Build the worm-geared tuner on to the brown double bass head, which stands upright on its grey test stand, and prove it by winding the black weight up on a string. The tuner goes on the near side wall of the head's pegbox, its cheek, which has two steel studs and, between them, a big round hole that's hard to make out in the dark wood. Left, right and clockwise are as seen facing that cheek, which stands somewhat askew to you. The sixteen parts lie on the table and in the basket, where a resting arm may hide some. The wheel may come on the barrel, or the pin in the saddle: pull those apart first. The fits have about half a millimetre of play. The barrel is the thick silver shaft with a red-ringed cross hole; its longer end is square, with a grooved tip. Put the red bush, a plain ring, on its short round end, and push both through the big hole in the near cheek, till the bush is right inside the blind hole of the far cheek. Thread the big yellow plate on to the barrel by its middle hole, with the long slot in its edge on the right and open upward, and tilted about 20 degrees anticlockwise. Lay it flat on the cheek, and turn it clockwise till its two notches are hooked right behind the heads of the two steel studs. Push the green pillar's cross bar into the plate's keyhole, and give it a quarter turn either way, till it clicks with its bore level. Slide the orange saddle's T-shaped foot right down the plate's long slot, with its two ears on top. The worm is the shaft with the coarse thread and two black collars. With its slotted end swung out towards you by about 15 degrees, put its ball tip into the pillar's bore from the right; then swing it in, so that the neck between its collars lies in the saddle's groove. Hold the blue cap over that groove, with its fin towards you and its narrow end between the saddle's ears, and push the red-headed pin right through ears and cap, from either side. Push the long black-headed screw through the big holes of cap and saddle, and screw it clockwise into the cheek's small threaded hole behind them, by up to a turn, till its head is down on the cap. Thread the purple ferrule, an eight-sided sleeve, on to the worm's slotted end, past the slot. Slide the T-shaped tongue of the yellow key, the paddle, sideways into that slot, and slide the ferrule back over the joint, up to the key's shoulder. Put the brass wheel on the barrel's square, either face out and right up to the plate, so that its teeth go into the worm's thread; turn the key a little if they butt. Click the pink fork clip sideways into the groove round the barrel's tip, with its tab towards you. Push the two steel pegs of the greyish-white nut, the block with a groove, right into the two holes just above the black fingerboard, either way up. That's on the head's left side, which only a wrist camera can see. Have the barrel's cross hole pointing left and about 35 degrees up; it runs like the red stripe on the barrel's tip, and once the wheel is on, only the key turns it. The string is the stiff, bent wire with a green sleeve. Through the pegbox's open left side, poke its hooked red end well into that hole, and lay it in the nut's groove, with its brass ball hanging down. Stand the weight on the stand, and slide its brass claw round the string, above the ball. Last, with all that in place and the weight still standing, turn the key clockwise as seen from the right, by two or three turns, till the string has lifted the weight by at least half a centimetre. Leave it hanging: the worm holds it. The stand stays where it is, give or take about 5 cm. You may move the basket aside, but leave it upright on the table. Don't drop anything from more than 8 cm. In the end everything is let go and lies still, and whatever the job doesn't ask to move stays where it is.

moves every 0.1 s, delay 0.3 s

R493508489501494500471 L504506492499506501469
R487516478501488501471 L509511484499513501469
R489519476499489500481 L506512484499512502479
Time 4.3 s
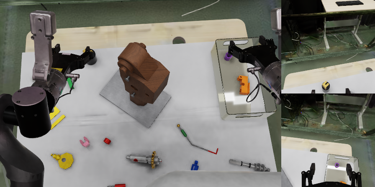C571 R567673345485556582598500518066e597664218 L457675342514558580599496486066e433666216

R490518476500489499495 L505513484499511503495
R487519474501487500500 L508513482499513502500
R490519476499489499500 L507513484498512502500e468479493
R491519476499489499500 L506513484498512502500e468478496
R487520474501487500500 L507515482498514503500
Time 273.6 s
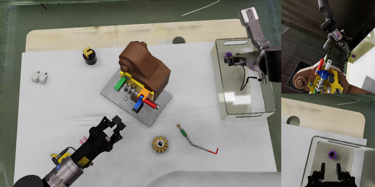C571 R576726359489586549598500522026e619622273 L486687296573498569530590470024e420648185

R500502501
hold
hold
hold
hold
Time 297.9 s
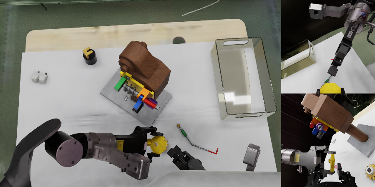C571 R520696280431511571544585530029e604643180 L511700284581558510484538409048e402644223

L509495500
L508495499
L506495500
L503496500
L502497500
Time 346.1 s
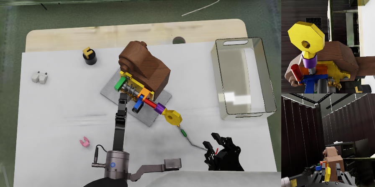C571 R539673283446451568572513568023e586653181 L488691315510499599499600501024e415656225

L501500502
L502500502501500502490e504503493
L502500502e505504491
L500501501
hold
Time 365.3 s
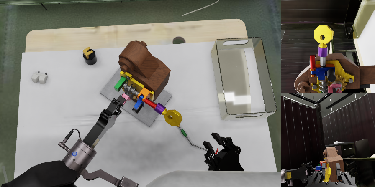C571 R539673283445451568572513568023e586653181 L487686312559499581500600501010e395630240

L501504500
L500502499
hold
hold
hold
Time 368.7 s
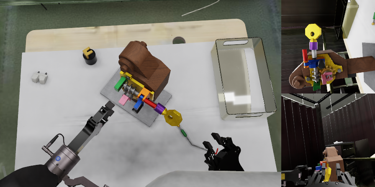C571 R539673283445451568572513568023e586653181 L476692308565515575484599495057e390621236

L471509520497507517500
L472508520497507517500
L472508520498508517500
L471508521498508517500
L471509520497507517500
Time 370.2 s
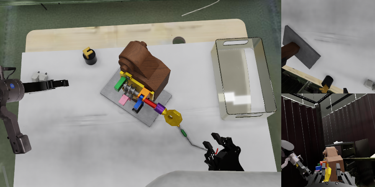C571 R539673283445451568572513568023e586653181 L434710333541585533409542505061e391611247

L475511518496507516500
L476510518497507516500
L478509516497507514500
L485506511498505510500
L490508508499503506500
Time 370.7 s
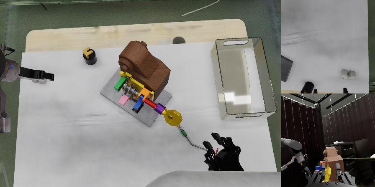C571 R539673283445451568572513568023e586653181 L422716340520595523403516516061e396614257

L492511505499502505500
L493512504499501504500
L495510503499501503500
L495509502499501503500
L496508502499501502500
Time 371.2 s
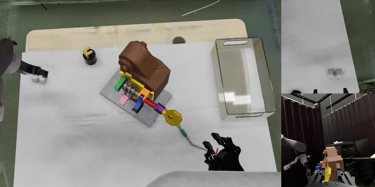C571 R539673283445451568572513568023e586653181 L417720344509598520403505522061e401615264

L497507501499501502500
L496507501499501502500
L496507501499501502500
L497505501
L499502500
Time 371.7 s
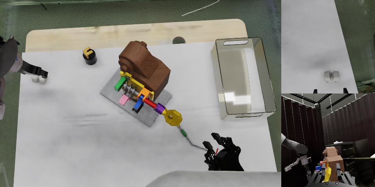C571 R539673283445451568572513568023e586653181 L415723346506598518403502524061e403617267

hold
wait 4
L499510501
L499520503501500500500
L500523502
L500520501500499501500
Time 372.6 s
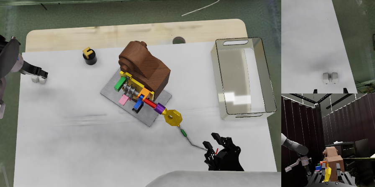C571 R539673283445451568572513568023e586653181 L414726346505598518403501524061e405618269

L500516501
L501509501
L500507501
L500507502
L501508501
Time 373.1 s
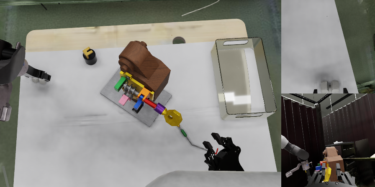C571 R539673283445451568572513568023e586653181 L414735347504598518403500523061e410623271

L501507501
L500507501
L500508501
L500506501
L501503501
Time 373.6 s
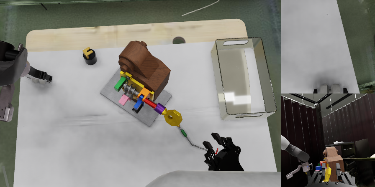C571 R539673283445451568572513568023e586653181 L414738348504598518403500523061e412625272

hold
L500500500500500500460
L500500500500500500460
L500500500500500500460
L500500500500500500460
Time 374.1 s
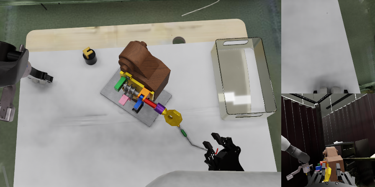C571 R539673283445451568572513568023e586653181 L414739348504598518403500523050e414626273

L500500500500500500460
L500500500500500500460
hold
hold
hold
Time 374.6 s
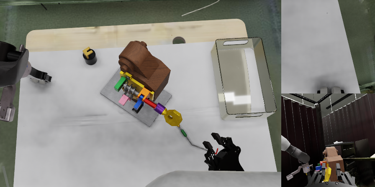C571 R539673283445451568572513568023e586653181 L414739348504598518403500523044e413625273

hold
L501488500500501499490
L503476500500502499490
L510474501502509498490
L521478500502516497490
L524485498501518496490
L524488499502519496490
L522490498502519497490
L523490498501518496490
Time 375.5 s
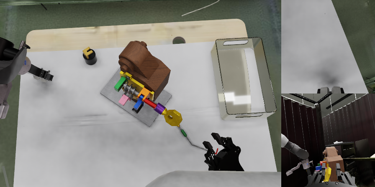C571 R539673283445451568572513568023e586653181 L423729347513597518411504545044e408619271

L523490498501518496490
L524490498501519496490
L524490498501519496490
L524490499502518497490
L524490499502518497490
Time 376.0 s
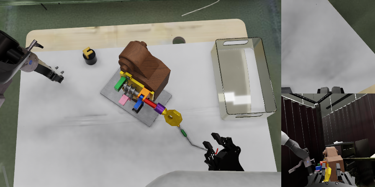C571 R539673283445451568572513568023e586653181 L433725345525596514430508571044e408615273

L525490498501519496490
L524491499501519496490
L523491500502518496490
L523490499502518496490
L522490498502519497490
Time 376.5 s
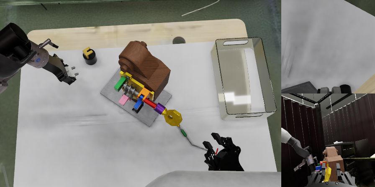C571 R539673283445451568572513568023e586653181 L447721344535593505462510592044e412613277

L523490499502519497490
L523490499501518496490
L523491499501518496490e520493514
L522491500502518497490e521491515
L521490500502519498490
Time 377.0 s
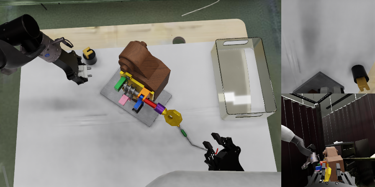C571 R539673283445451568572513568023e586653181 L458716342541591495493509599044e417612281

L522490499502519497490
L523491499502519497490
L523491499501518497490
L524491499501518496490e527499511
L523492499501517496490e527499510
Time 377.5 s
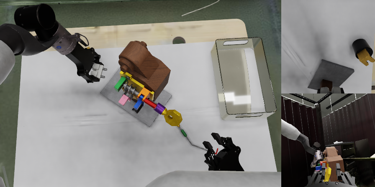C571 R539673283445451568572513568023e586653181 L470711341543588481531506595044e428610287

L511495500502511499490
L510497499501506499490
L511497496500505500490
L513497496501505499490
L510497496501504499490
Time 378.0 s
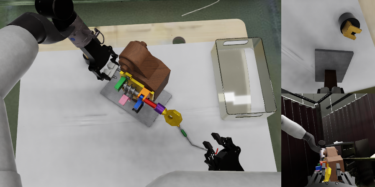C571 R539673283445451568572513568023e586653181 L479709339542587473551503586044e436610291

L508498497
L508498498500503499490
L508498497500503499490
L508498498500503500490
L507498498
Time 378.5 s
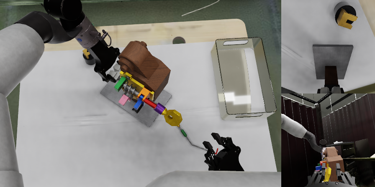C571 R539673283445451568572513568023e586653181 L483708338541586471556501583044e437610291

L504498500
hold
hold
hold
hold
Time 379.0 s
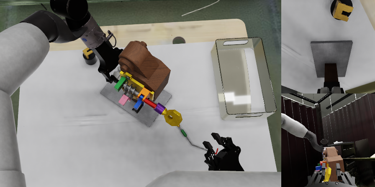C571 R539673283445451568572513568023e586653181 L485708337540586470558501581044e439610292

hold
hold
L503500499501500499490
L505499498
L505499498
L505499499500500499490
L503500499
L502500499
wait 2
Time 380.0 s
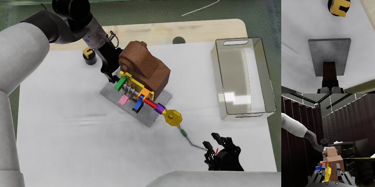C571 R539673283445451568572513568023e586653181 L487707336541586471558500581044e438609292

L502500499
L502499499
L502499499
L502499499
L502500499
L501500499
L501500499
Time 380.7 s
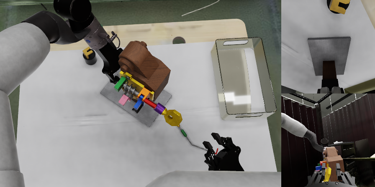C571 R539673283445451568572513568023e586653181 L489707336542586470558500581044e438608292

L502500498
L502500498
L502500498
L502500498
L501500498
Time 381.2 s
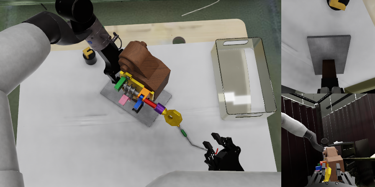C571 R539673283445451568572513568023e586653181 L490707335542586470558500581044e438608292

L501500499
L501500499
hold
L502500498
L502500498
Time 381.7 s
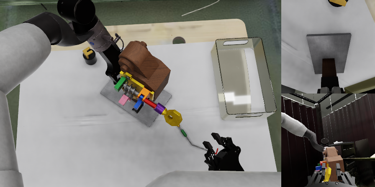C571 R539673283445451568572513568023e586653181 L491707334542586471558500581044e438607292

L502500498
L502500498
L502500498
L502500498
L500500500
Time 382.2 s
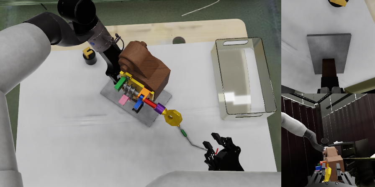C571 R539673283445451568572513568023e586653181 L491707334542586471558500581044e437607292

hold
hold
hold
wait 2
L501500499
hold
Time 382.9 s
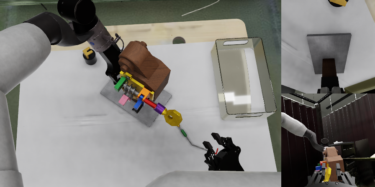C571 R539673283445451568572513568023e586653181 L491707334542586471558500581044e438607292

L502500499
L502500499
L502500499
L502500499
L502500499
L502500499
L502500499
L502500499
L502500499
L502500499500500500514
L502500499500500500510
L501500499500500500508
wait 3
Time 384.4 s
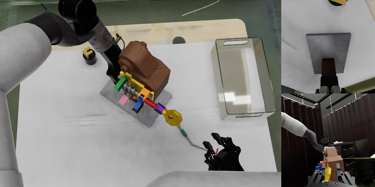C571 R539673283445451568572513568023e588653182 L491707334542586471558500582052e437606292

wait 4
R498498496503493496500 L494490502
R495495492505486493500 L489479505
R496494494506486493500 L481474502498496500500
R496495495505489493500 L475475495496493500500
R496496495504490494500 L471477490495492501500
R497496495505489494500e527498515 L471479487494491501500
R498497496506489493500e530497519 L472481485493490501500
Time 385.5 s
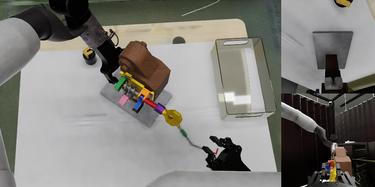C571 R537671280430453553560502580023e595653186 L485698332543585468555503584053e431601290

R497497496505490493500 L473484484492490501500
R496498495506488492500 L474484483491488501500
R496498495507486491500 L474485481490486501500
R498498498505491494500e524494521 L481490488494491501500
R498499498506491494500e526492523 L484492489493491501500
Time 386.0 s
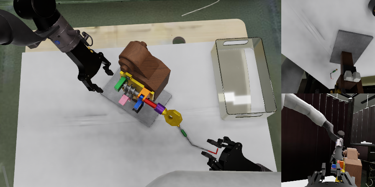C571 R536670277416458534542487590023e607651193 L473689323548580464539517590053e418595283

R497502494507487490500 L483490485489487501500
R498502497509486489500 L482492484488485502500
R498501497509486489500 L485494485488485502500e480504482
R499502499509487489500e524488533 L489495485488485501500e481507482
R499502499510487489500e525485535 L491497486489485500500
